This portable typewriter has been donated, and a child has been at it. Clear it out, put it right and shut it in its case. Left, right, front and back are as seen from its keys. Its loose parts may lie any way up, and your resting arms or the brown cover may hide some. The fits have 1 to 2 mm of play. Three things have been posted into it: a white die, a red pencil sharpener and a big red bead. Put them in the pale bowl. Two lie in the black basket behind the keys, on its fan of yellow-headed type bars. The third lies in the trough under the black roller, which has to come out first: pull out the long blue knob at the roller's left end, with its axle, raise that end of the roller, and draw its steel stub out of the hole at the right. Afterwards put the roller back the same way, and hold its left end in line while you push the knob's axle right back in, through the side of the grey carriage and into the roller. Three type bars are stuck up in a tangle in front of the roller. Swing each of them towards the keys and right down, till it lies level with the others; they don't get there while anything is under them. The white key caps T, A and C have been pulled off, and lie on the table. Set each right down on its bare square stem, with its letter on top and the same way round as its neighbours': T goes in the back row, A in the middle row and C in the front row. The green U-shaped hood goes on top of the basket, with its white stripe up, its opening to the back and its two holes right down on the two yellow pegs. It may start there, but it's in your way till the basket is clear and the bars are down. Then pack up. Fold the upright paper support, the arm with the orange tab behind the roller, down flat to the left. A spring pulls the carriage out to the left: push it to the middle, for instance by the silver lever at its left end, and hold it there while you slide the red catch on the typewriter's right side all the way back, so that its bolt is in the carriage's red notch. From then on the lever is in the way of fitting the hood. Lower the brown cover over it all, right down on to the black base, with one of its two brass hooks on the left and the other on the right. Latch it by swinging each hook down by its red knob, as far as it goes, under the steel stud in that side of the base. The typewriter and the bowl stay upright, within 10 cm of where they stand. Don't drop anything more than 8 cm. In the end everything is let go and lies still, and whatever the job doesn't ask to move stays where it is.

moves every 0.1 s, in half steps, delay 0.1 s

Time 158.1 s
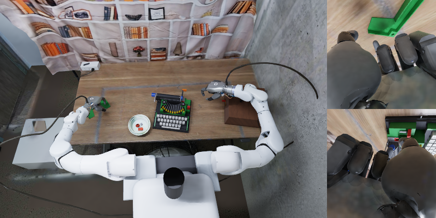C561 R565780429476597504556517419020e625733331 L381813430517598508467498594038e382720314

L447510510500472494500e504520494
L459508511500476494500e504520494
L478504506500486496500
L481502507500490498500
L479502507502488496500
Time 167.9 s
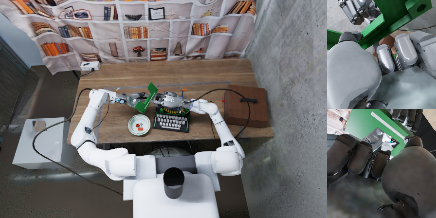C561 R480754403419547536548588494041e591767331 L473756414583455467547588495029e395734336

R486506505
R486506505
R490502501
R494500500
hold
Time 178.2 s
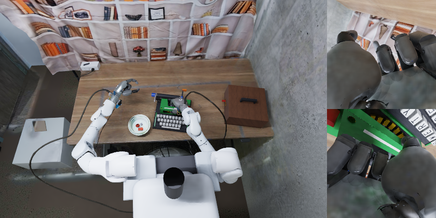C561 R509804419476597504485501401029e577776308 L448781450584550523474500597040e395745321

R500508498
R500506498
R500506498
R500506498
R500506498
R500506498
R500506498
R500506498
R500506498498500500516 L518524501497504508477
R500506498498500500516 L536548502497510514477
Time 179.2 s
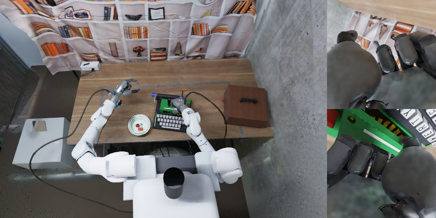C561 R509805419476597504485501401031e577776308 L449782450583552521475499597029e396746323

R500506498498500500509 L536544502497508512492
L534544504497508512483
L536550506497510516482
L536546504497510514500
R502478500 L536544504497510514500
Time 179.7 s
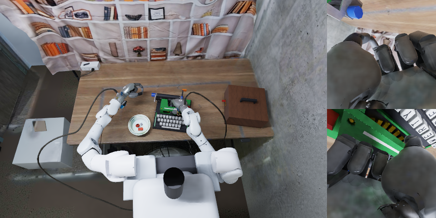C561 R509805419477597503485500401040e577776308 L459795451577563512484499599000e401748329

R502458502 L538552507497510516500
R503440508502498502500 L544556505497510516500
R503452508 L532540504499508510500
R513446515500494504484 L514516503
R519436517495488508484 L498502504
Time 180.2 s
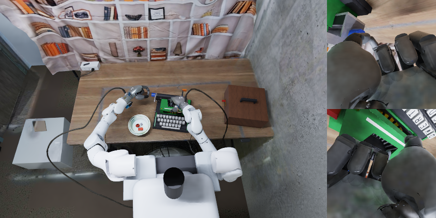C561 R508796418474597499489496401034e578776313 L467806451571571506492500600000e406750335

R530420532497488508493 L496498504
R526446526
R534454532500492504486e539478549
R538456533491484507486e554468562
R551450550496490506500
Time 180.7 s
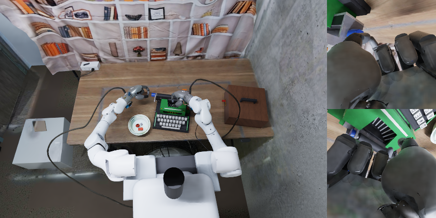C561 R513783423468594489503489401011e585771324 L466805452570571506492500600000e406749335

R556468556498492506495
R558490554493488508494e551460548
R570496563492490505500e556450554
R551494548496496502506
R545498543496494504500
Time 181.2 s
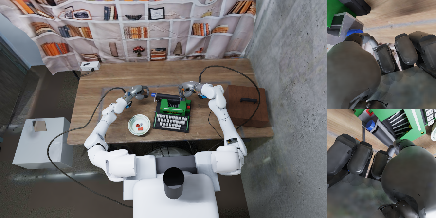C561 R525779434464591481513485402001e596762336 L466805452570571506492499600000e406749335

R547502545492488505496
R568502563492490505500e536440561
R545498543496494504500e535450541
R540526535494494500500
R528546528488484505500
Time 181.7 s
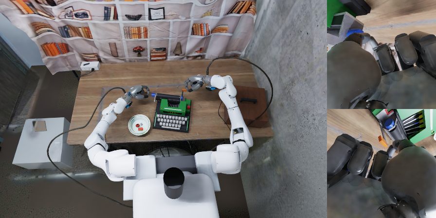C561 R535781443462588472524480405000e600752347 L466805452570571506492499600000e406749335

R540550537488488505500
R520544533490492503500e486458555
R496540526492492503500e480462551
R473522516494494500500
R457502509
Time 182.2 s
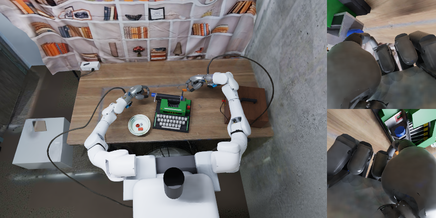C561 R537791450462584461533473409000e596745357 L466805452570571506492499600000e406749335

R447490508
R445492506
R445498506
R445502506
R447510506e485498509
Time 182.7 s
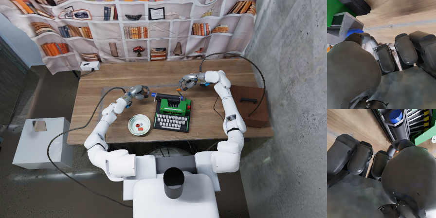C561 R524790452462584461533473410000e590745361 L466805452570571506492499600000e406749335

R449516507e483498511
R454526505
R456532505
R474520502
R482520503
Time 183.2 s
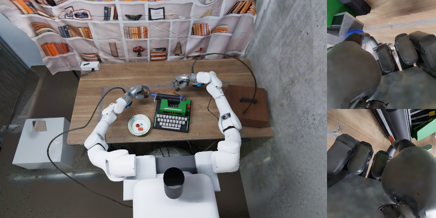C561 R513795453462584461534473410000e585746363 L466805452570571506492499600000e406749335

R482524505
R478528502
R484524501
R490520501
R494516502
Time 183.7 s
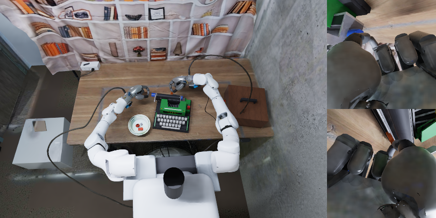C561 R509800454461584461533473410000e582746364 L466805452570571506492499600000e406749335

R496512500
R496512500
R494514500
R494516500
R496512500
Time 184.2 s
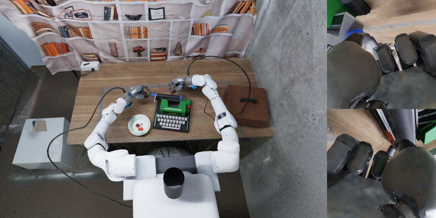C561 R507803454461584461533473410000e580746365 L466805452570571506492499600000e406749335

R500506500
R500504500
R500504500
R500504500
R500504500
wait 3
R500474500502502498514 L510504497
R500444500504502498505 L520506495
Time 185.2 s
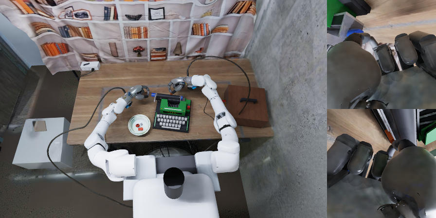C561 R507802454462584461532473409002e582747362 L467805452570571507491499600000e406750335

R521450481516510499505 L520508495
R544474467528518498506 L514506495
R556504444528518496510 L510502497
R548500437526516498509 L514502497
R535494456520512499500 L512502497
